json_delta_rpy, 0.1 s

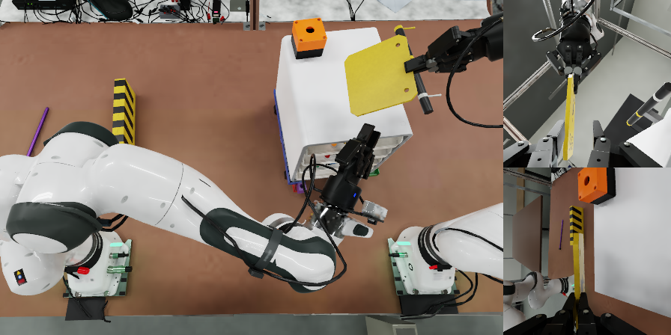R 296 -296 555, 4 79 -62, 8 -62 -78, 7. L 194 -229 471, 82 -44 36, 2 -61 -79, 35. Camera -98 20 1039, 36 0 -93, -1 -100 -1

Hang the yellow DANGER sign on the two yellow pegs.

{"right": {"position": {"x": 13.6, "y": -13.3, "z": 3.7}, "rotation": {"roll": -3.1, "pitch": 0.1, "yaw": 0.0}, "grip": 0.00}, "left": {"position": {"x": -7.8, "y": 0.0, "z": -25.0}, "rotation": {"roll": -2.3, "pitch": 5.5, "yaw": 0.1}, "grip": 0.24}}
